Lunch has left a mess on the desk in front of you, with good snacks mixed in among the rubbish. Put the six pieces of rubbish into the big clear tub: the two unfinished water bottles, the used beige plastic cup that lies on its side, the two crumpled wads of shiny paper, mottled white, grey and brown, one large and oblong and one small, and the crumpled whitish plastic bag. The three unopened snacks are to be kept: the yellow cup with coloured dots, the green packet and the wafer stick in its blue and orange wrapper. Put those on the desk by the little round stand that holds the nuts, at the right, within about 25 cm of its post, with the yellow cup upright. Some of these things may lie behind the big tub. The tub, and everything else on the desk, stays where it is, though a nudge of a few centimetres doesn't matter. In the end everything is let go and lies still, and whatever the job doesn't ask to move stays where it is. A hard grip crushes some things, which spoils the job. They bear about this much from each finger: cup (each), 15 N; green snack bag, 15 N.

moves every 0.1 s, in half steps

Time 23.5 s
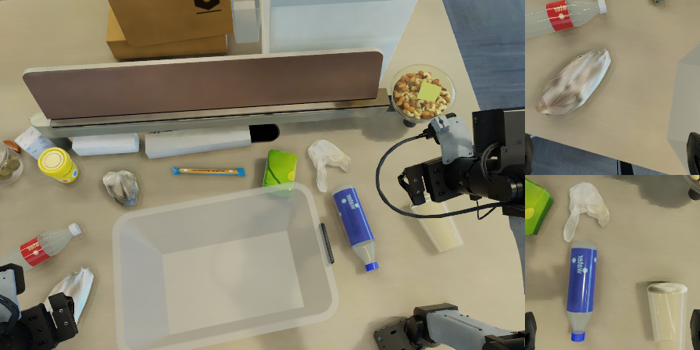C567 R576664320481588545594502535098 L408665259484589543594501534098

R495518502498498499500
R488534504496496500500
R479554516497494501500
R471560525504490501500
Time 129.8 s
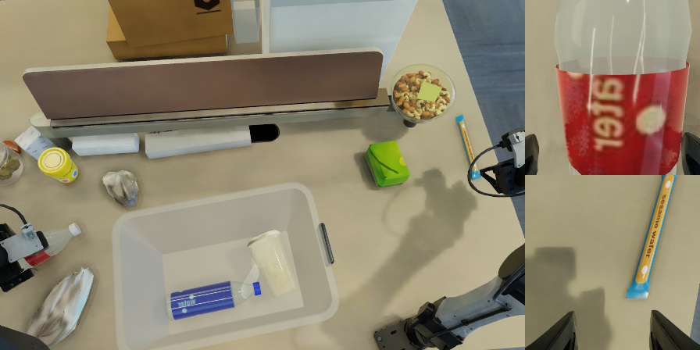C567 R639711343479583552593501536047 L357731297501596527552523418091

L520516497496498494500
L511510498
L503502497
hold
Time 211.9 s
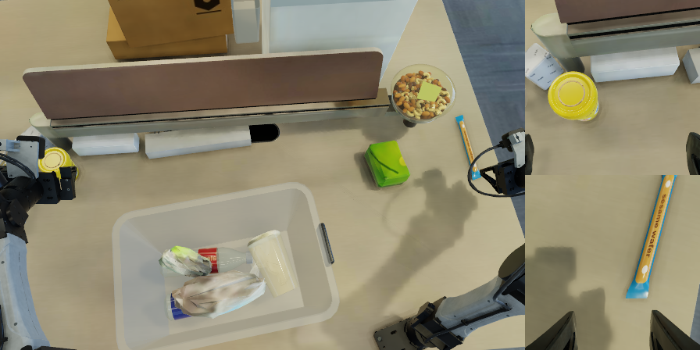C567 R639711343479583552593501536048 L385688333493568573600508502097

L452564518502472488500
L446560524507470492500
L443566525507468492500
L451564516502470490500
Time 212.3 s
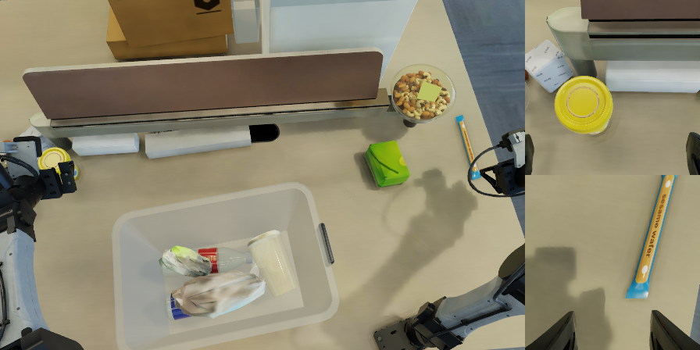C567 R639711343479583552593501536048 L379696339487564576599504514097

L460562510501474492500
L465550508504478495500
L467546507503482497500
L471546504500484496500
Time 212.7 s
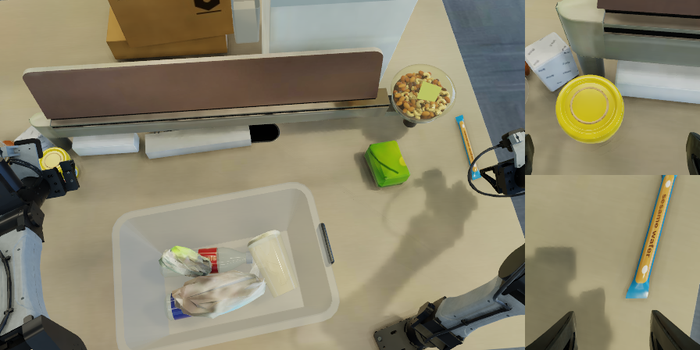C567 R639711343479583552593501536048 L376702341483561577598502520097

L472542500499486497500
L474536501499486497500
L475532499499488497500
L477528500499488497500
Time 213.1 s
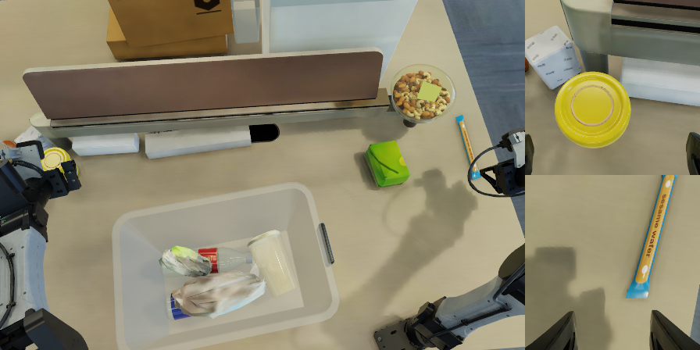C567 R639711343479583552593501536048 L374706343481560577597500523097

L477530500501488498500
L477530500500488500500
L478528496496490499500
L481524495496490499500
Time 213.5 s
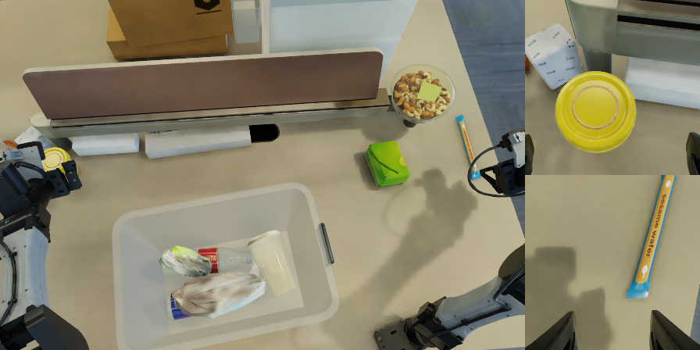C567 R639711343479583552593501536048 L373708343480559578597500525097

L482516495498492499500
L483512494498492499500
L483512494498492499500
L483512494498492499500
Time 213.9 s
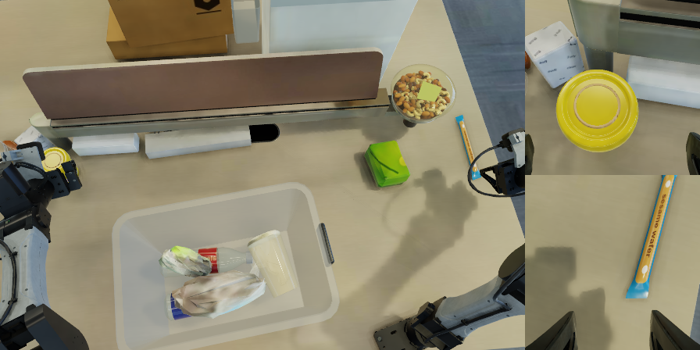C567 R639711343479583552593501536048 L373709343480560578597500526097

L485512494498494499500
L491510496
L496506499
hold
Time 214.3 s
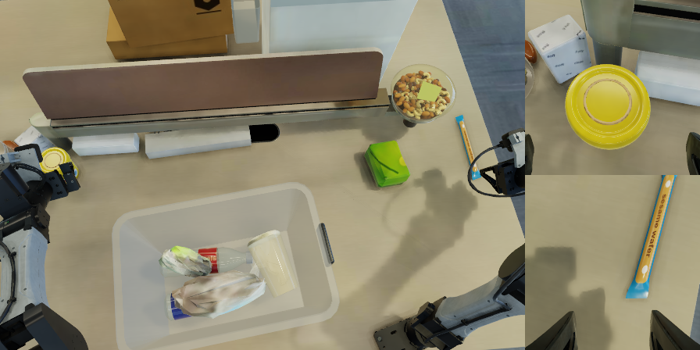C567 R639711343479583552593501536048 L371710342478560576596500528097

hold
hold
L504520501498500499500
L506542502
L503556510
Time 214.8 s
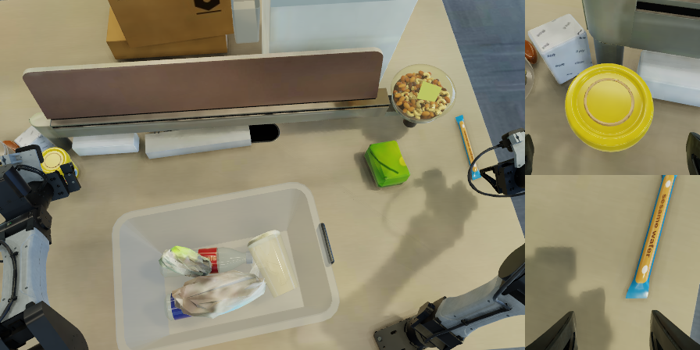C567 R639711343479583552593501536048 L371713343477560577596500529097

L502564516
L498546533500502500500
L494520545
L491490546507502505500
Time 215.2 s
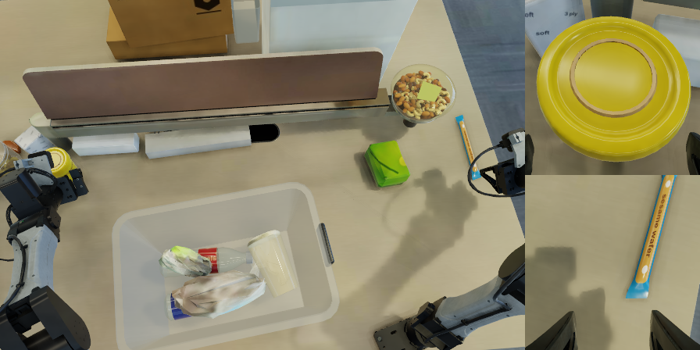C567 R639711343479583552593501536048 L369726345478563574596499529097

L493466547509502505500
L495460545509502504500
L498466544507502503500
L503476537
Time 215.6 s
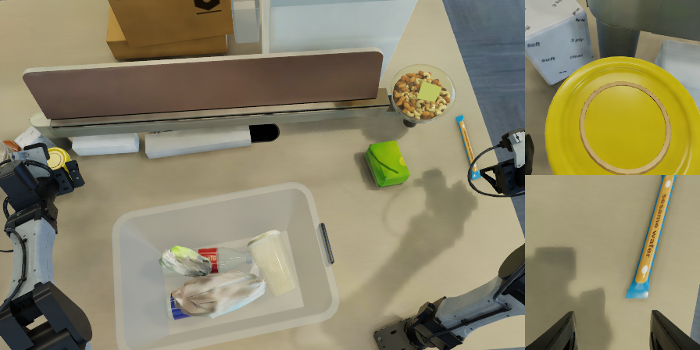C567 R639711343479583552593501536048 L366724350477561576595500530097

L508480529
L508478529504502501495
L506476530503502503495
L505476532503502503495
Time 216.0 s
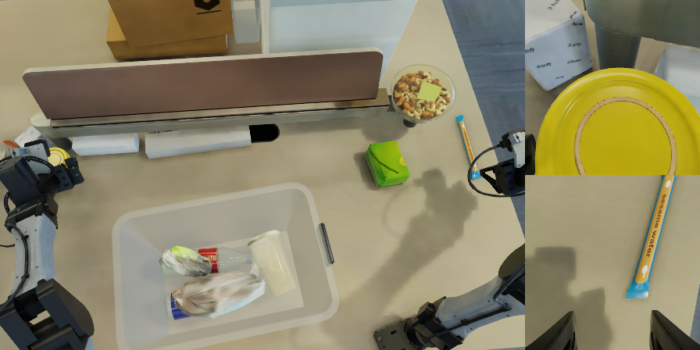C567 R639711343479583552593501536048 L366724352477562575595499530093

L507478533
L507478526
L509476521
L511474517
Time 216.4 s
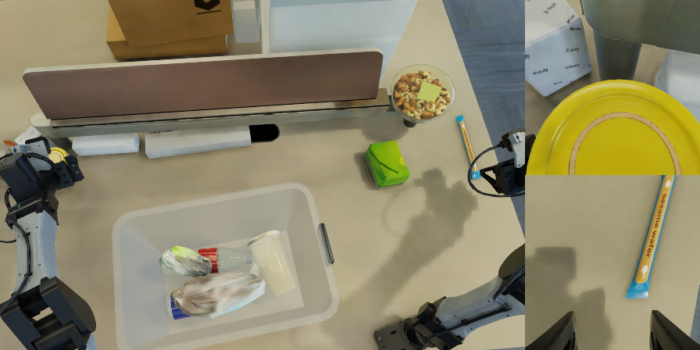C567 R639711343479583552593501536048 L365725354476562575595500530092

L511472517
L511474517
L511476517
L510480512
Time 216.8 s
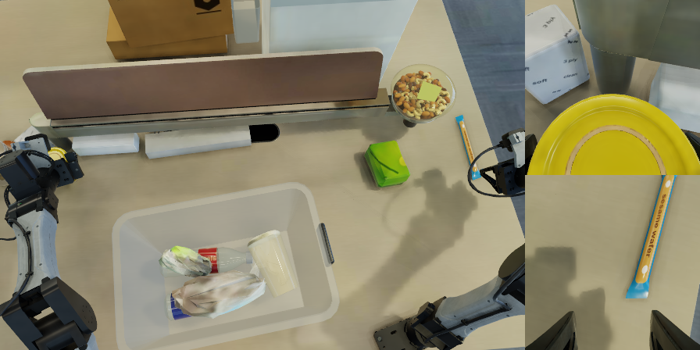C567 R639711343479583552593501536048 L366723356476561576596500530092

L506488507
L501496503
L497496501
hold
